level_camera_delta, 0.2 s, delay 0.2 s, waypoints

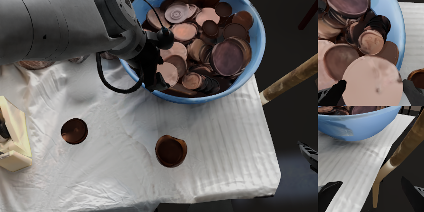R 374 652 202, -41 60 68, 86 2 50, 82. L 10 606 349, 41 91 8, 21 0 -98, 75. Camera 812, 0 92 39, 100 0 0

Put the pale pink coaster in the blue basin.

L490503565500500500481
